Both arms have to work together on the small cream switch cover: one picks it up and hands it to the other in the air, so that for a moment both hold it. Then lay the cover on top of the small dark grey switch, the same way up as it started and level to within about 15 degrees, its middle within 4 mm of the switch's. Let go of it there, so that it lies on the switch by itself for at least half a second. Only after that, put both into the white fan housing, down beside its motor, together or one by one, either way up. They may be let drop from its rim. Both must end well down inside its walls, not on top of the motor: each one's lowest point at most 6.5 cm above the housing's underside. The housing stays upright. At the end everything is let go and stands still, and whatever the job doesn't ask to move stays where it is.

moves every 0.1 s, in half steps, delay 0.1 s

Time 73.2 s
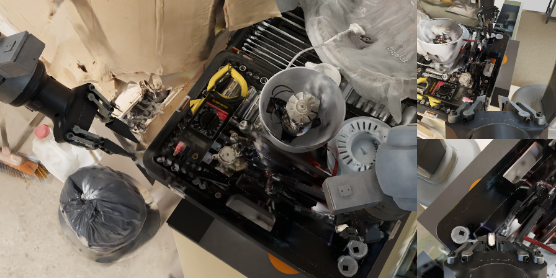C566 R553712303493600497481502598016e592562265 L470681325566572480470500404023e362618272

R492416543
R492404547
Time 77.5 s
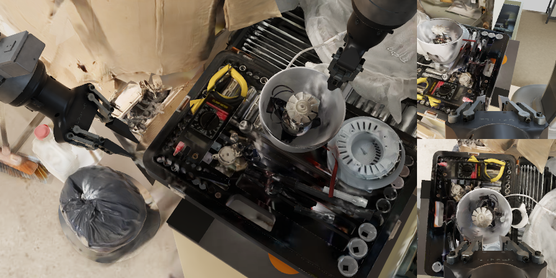C566 R544665346493600503548501588028e570549266 L470681325566572480470500404023e362618272

hold
hold
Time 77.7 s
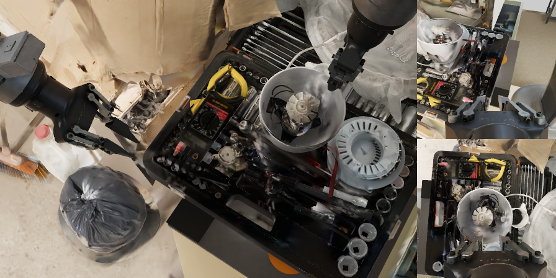C566 R544665346493600503548501588028e570549266 L470681325566572480470500404023e362618272

hold
hold
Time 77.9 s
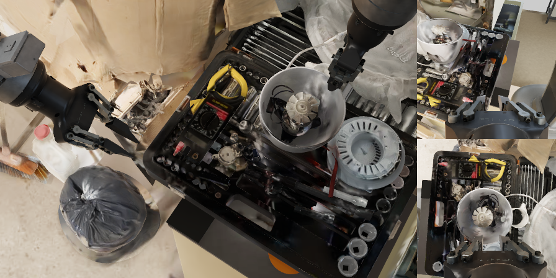C566 R544665346493600503548501587028e570549266 L470681325566572480470500404023e362618272

hold
hold
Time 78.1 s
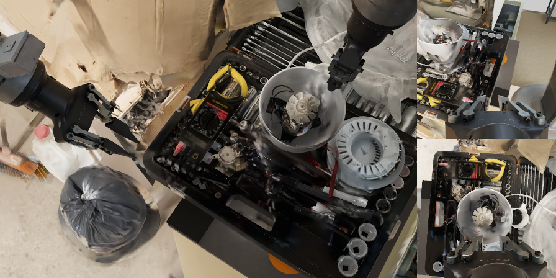C566 R544665346493600503548501587028e570549265 L470681325566572480470500404023e362618272

hold
hold
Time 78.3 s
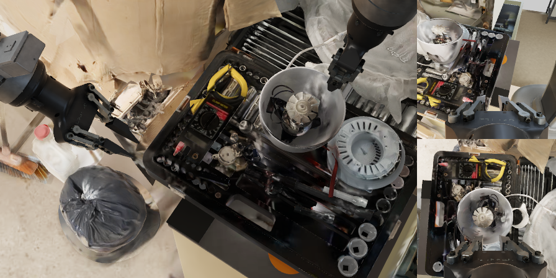C566 R544665345493600503548501587028e570549265 L470681325566572480470500404023e362618272

hold
hold
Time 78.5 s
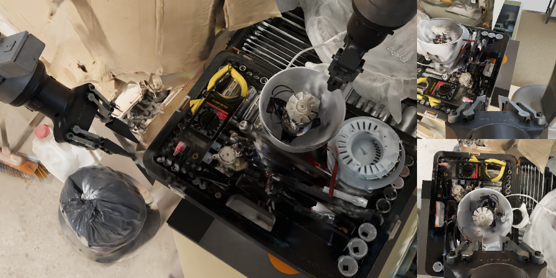C566 R544665345493600503549501587028e570549265 L470681325566572480470500404023e362618272

hold
hold
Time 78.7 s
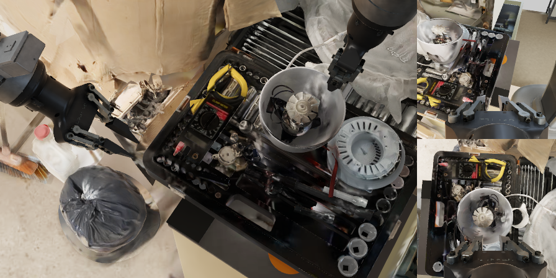C566 R544665345493600503549501587028e570549265 L470681325566572480470500404023e362618272

done
